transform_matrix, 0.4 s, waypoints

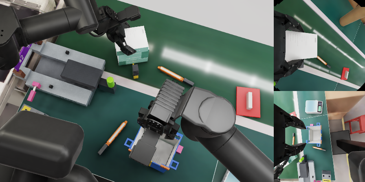R 245 -202 358, 0 0 -100, 12 99 0, 62. L 609 -1 116, 24 -43 -87, -87 -50 1, 98. Camera 51 -217 1200, 32 11 -94, 34 -94 0
right matrix: -0.993 0.119 0.000 0.245 0.119 0.993 -0.002 -0.202 0.000 -0.001 -1.000 0.358; gripper: 0.062
left matrix: 0.443 -0.865 0.235 0.609 -0.751 -0.501 -0.429 -0.001 0.489 0.013 -0.872 0.116; gripper: 0.098

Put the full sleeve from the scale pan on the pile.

right matrix: -0.993 0.119 0.000 0.244 0.119 0.993 -0.002 -0.202 0.000 -0.002 -1.000 0.358
left matrix: 0.441 -0.865 0.241 0.611 -0.753 -0.502 -0.425 0.001 0.489 0.006 -0.872 0.116; gripper: 0.093
